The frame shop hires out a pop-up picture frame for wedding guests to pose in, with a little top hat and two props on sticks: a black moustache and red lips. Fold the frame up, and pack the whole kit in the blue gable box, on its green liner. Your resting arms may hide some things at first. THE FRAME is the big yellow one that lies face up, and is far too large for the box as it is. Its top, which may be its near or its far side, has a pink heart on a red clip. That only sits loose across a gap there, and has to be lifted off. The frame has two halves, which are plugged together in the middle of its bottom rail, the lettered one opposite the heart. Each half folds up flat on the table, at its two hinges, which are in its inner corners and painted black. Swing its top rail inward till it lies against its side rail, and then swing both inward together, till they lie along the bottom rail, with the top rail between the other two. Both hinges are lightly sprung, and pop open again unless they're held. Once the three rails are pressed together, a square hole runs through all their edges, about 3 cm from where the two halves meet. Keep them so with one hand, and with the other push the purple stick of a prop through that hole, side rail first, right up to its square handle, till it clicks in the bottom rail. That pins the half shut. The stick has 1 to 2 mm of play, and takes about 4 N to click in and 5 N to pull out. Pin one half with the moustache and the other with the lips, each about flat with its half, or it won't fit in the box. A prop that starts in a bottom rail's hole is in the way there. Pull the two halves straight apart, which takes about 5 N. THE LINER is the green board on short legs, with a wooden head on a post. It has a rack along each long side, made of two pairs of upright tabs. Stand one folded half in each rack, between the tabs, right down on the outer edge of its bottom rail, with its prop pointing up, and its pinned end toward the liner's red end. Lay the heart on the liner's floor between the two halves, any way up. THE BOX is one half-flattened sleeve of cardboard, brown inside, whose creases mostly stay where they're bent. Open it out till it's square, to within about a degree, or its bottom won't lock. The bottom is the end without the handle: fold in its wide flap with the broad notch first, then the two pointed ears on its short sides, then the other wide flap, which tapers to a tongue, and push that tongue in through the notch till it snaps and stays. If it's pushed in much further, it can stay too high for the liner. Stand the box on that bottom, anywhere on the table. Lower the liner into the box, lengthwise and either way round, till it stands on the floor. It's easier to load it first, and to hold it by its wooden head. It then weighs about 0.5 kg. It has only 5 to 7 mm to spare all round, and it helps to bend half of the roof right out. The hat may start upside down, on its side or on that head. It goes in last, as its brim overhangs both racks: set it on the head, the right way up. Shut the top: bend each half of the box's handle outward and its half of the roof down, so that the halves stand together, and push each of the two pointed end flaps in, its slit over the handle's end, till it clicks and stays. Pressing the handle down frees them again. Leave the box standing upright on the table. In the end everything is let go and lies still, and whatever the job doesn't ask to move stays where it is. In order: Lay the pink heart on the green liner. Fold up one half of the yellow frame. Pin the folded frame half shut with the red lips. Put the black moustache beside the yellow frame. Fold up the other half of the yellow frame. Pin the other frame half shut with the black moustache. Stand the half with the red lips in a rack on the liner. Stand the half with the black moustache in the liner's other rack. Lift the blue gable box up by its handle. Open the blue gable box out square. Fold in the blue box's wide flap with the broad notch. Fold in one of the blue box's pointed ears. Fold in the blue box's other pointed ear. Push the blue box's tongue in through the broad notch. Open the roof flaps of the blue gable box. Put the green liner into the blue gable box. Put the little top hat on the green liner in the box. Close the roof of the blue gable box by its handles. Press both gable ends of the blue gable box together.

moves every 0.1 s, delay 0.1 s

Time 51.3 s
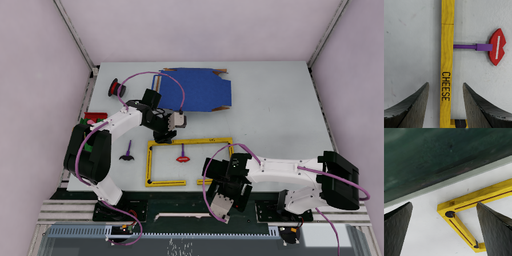C560 R530724308496599483410504543083 L475721365562579502505499400044

R507496494498496495500 L504499499500501497500
R508496494498496496500 L504499499500501497500
R508496494498497496500 L504499499500501497500
R508496494498497496500 L504499499
R508496494498497496500 L503499499
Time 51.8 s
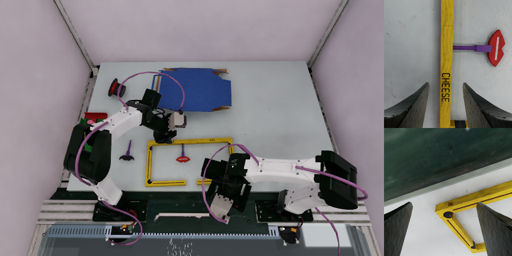C560 R530724308497599483409504541083 L476721365563577502505498400044

R508496494498498496500
R508496494498498495500
R508496494498498495500
R508496494498498496500
R508497493498498496500
R508497493498498495500
R508497494498498496500
R508497494498498496500
R508497493498498496500
R508497493498498496500
R508497494498498496500
R508497494498498495500
R508497494498498495500
R508497494498498496500
R508497493498498496500
R508497493498498496500
R509502492498498496500 L500507500
R509507491498498495500 L500513500
R510510490498498495500 L501517501
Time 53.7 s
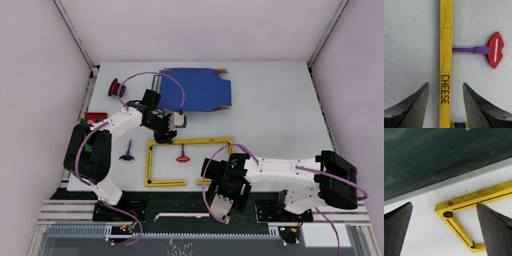C560 R529724308497599484409504541083 L476722364564577502504499400044

R512512490498498495500 L501516502
R514513490498498494500 L501516504500501500500
R514513490498499494500 L501517503
R512512490498499495500 L501519501
R513511490498499494500 L500517500
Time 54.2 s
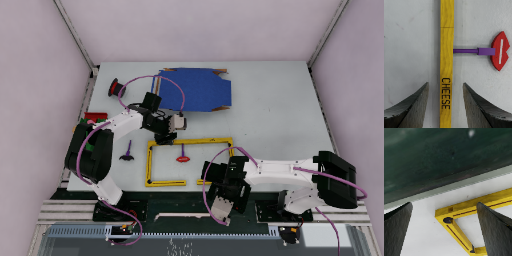C560 R530727307497599484408504539083 L476725365564576503504500400044

R513511491497500494500 L500514500
R513510491497500494500 L500513501
R514510491497500494500 L500512501499501500460
R514508491497500494500 L500511500499501500460
R513507491497500494500 L500510499498501501467
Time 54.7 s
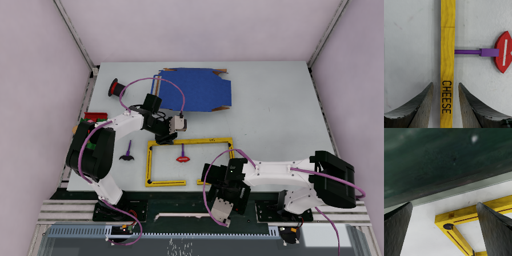C560 R530729307497599484408504539083 L476727365565576503504500400001

R513505491497500494500 L499509500
R513505491497500494500 L499509500
R514505491497500494500 L499508500
R514504491497500494500 L499508500
R515504490497500494500 L499508500
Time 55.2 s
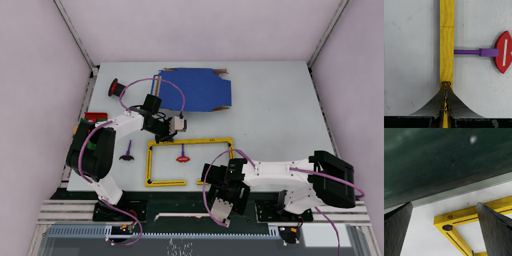C560 R529729307497599484408503539083 L476727365565576503504500400000

R515504490497500494500 L499508500
R515504490497500494500 L499508500
R514504491497500494500 L499507500
R513503491497500494500 L499507500
R513503491497500494500 L499506500
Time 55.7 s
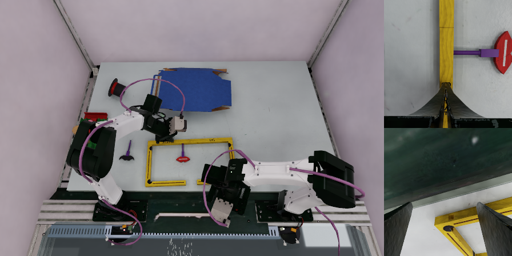C560 R530730307497599484408504539083 L477727365565576502503500400000

R513503491497500494500 L498507500
R513503491497500494500 L498506500
R513503491497500494500 L498506500
R512503492498500495500 L498506500
R512503493498500495500 L498506500
R509502495498500496500 L497507500
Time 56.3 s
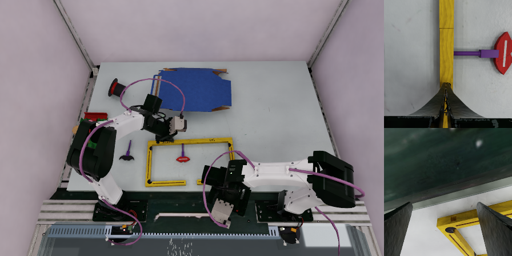C560 R531730305499599483408506539083 L477727365566575502503500400000

R506500497 L497506499
R505500498 L497506499
R505500497 L496507499
R504500498 L496506499
R504500498 L496506499
R504500498 L496506499
R504500498 L496506499
R504500498 L496506499
R504500498 L496506499
R504500498 L496506499
R504500498 L496506499
R504500498 L496506499
R503500498 L496506499
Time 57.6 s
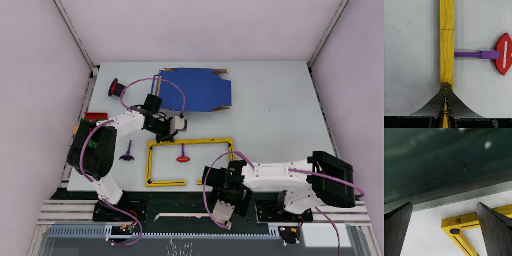C560 R532730305501598483408508539083 L477727365566575502503500400000

R502500498 L496506499
L496506499
L496506499
L496506499
L498502499
L500498500
L500498500499499502540
L499499500500499502540
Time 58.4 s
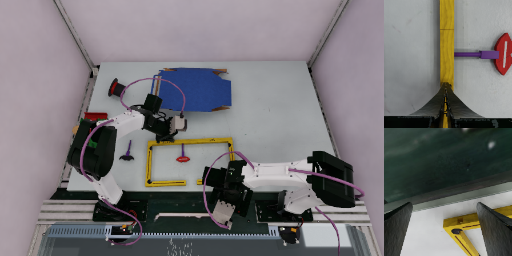C560 R533730305502598482408509539083 L477728365566575501503499400021

L498499501500499502533
L498498500
L498497500
L498495501
L498495501
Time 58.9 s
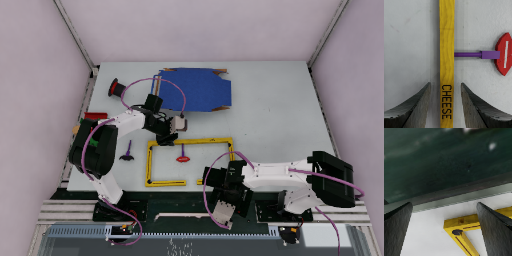C560 R533730304502598482408509539083 L477728365565576500503498400039

L498495501
L498495501
L497498501
L496500501
L495503500
L495503500
L496503499
L497502500
L497501501
L497501501
L497501501
L497501501
L497501501
L497501501
L498500501
L498499501
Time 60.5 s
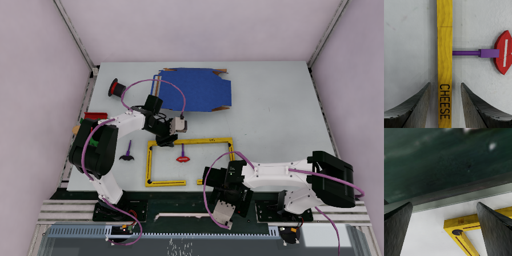C560 R533730304502598482408509539083 L476730364565576500503498400039

L499498502
L499498501
L500498501
L500498501
L500497501
L500497501
L500497501501499500461
L500497501501499500461
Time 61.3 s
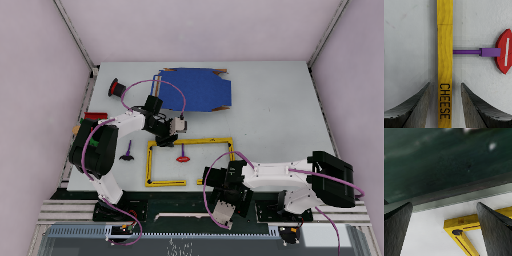C560 R533730304502598482408509539083 L476730365564577500503498400026

L500497501501499500474
L500497501501499500483
L500497501501499500483
L500497501501499500483
L500497501
L500497501
L500497501
L500497501
L500497501
L500497501
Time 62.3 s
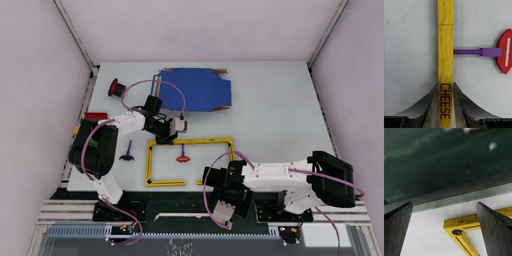C560 R533730304502598482408509539083 L476730365564577501503499400018

L500498501
L500498501
L500498501
L500498501
L500498501
L500498501
L500498501
R498502513501500502500 L500498501
R496505526 L500498501
R495506536502500504500 L500498501
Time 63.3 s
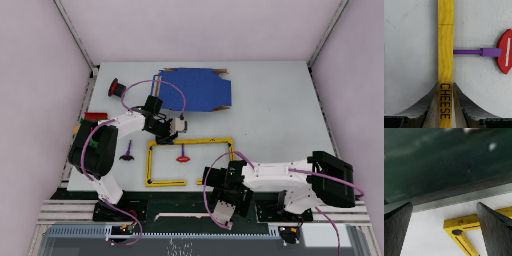C560 R533730306501598482408508539083 L476730365564577502504499400018

R494506540502499504500 L500498500
R491505538503496505500 L501498500
R490504539503496506500
R488501541504496506500
R486499543504496505500
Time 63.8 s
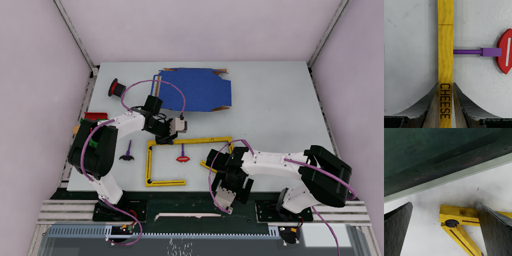C560 R534733318498598482409506541083 L476730365564577502504499400018

R488499544503496504494
R490498544503496503494
R496499543503496502480
R500498542503497501484
R498498533500500501480
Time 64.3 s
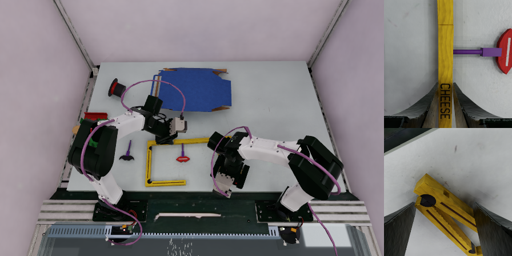C560 R533733332495598482409503541063 L476730365563577502504499400018

R494498526498503502490
R488497517496506503491
R483497510494509505500
R480497508493513506495
R478498508492516507500
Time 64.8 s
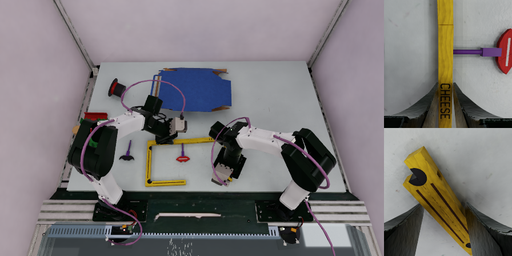C560 R532733337492597478412503547051 L476730365563577502504500400018

R477498509491517508500
R477498510491518508500
R477498511491518509500
R477498512491518509500
R477497514492518510495
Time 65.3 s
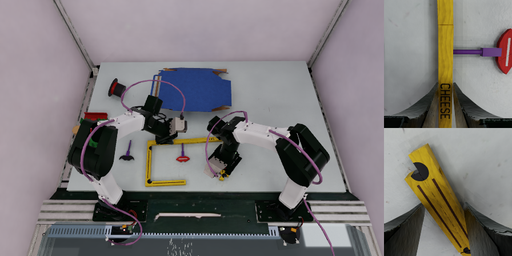C560 R526732338480593470422503563049 L476730365563577502504500400018

R477497516492519510495
R477497518493519511495
R478497519493519510506
R480497520494519510500
R481497520494520509500
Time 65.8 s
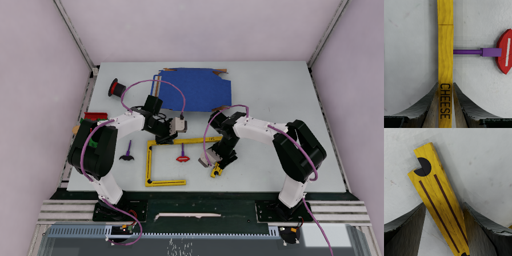C560 R521731340465587467435503576047 L476729365564577502504500400018

R483497520495520509500
R484497520496521508500
R486498520497521508500
R488498519497522508500
R489498518497521508500
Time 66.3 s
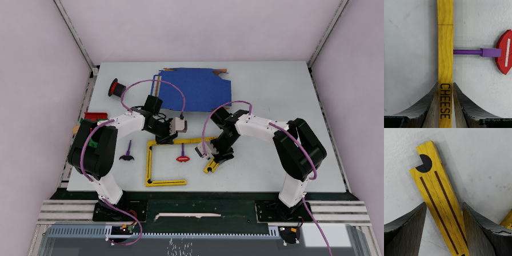C560 R518730344453583470451503587046 L476729365564577502504499400018

R490498518498521508500
R491497517499521508514
R493496517500521508500
R493493517504520509496
R490488520510518511487
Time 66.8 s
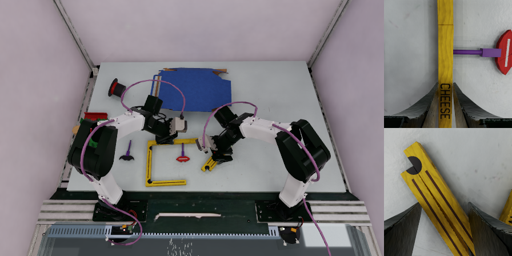C560 R517731346442579481472503596053 L477729365564576502504499400018

R489485523514516513490
R492486523515517511500 L497501501
R493486524517514509500 L496502502
R494486524520513508500 L495502502
R495486523522510506500 L495502503
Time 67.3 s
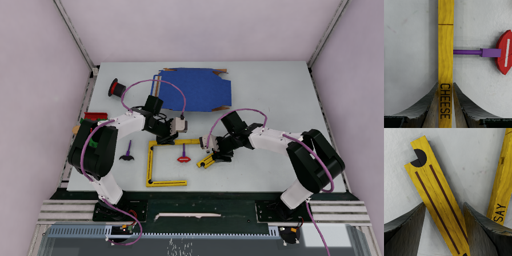C560 R516730347433574497484490598048 L477729364566575501503499400018

R495486523524509506500 L495502503
R495486523525508506500 L495502503
R494486524526507506500 L495502503
R493488524521506506500 L495502503
R493488524516506505500 L495502503
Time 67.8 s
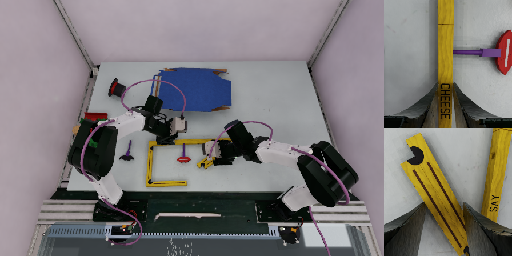C560 R517730347431572514489471595047 L477729364565576501503498400018

R492490524512505504500 L496501503
R493492521510504504500 L497501502
R493493518508504504500 L499500502
R493493516507503504500
R493493515507503503500
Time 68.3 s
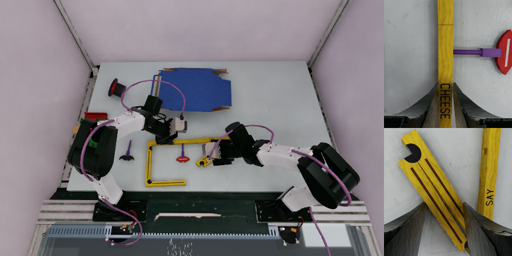C560 R517729349431570518491466594047 L476729365564577502504499400018

R493493515507503503500
R493493515506503503500
R493493515506503503500
R493493515506503503500
R493493515506503503500
R493493515506503503500
R493493515506503503500
R493493515506503503500
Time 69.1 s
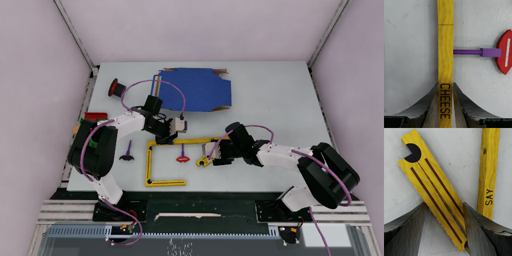C560 R517729349431570519491466594047 L476729365564577502504499400018

R493493514506502503500
R494493511505502503500
R495493509504501503500
R496494507503500502500
R496494505503500502500
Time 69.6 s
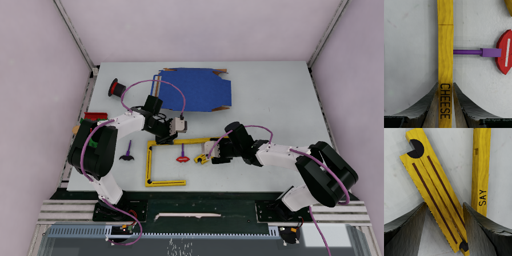C560 R516729351431569523493463593047 L476729365564577502504499400018

R496495505502500502500
R496495505502500502500
R497495504502500502500
R497495504502500502500
R497495504502500502500
R497495504
R496495504502500502500
R497495504
R497496503
R498496503
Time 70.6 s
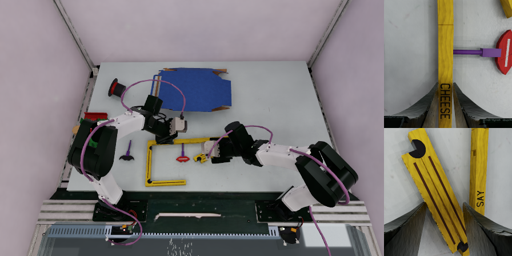C560 R516729352431568523494462592047 L476729365564577502504499400018

R498497502
R498497502
R498497502
R498497502
R498497502
R498497502
R498497502
R499498502
R499498501
R499498501
R499498501
R499498501
R499498501
R499498501
R501498507497500501516
R502498512494501501516
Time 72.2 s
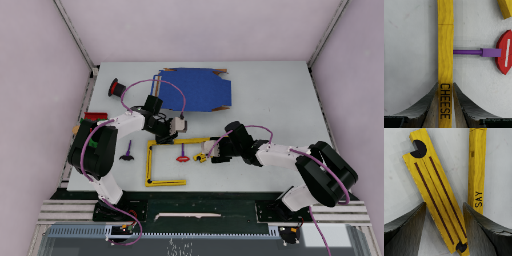C560 R515728352430567524494461592050 L476729365564577502504499400018

R503497517492501501527
R503497518491501500516
R503499515490499500516
R502501511490498499506
R502502507491497499500
